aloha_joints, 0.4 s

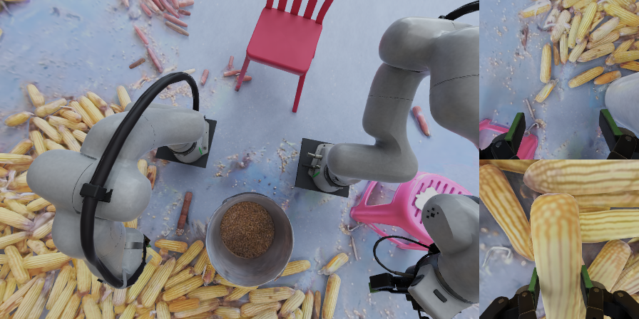R joints 2 31 -9 -133 70 163 -141, 492 -418 82, 19 18 -96, 92 -36 11, 51. L joints 4 -62 7 -161 2 127 10, 348 386 503, 45 -1 -89, 0 -100 1, 91. Camera 212 -40 1145, -20 -4 -98, -21 98 0
[0.076, -1.079, 0.127, -2.817, 0.035, 2.210, 0.178, 1.00, 0.038, 0.533, -0.163, -2.329, 1.227, 2.840, -2.458, 0.56]

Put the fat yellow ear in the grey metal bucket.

[0.076, -1.079, 0.127, -2.817, 0.035, 2.210, 0.178, 1.00, 0.115, 0.413, -0.249, -2.413, 1.048, 2.768, -2.260, 0.12]
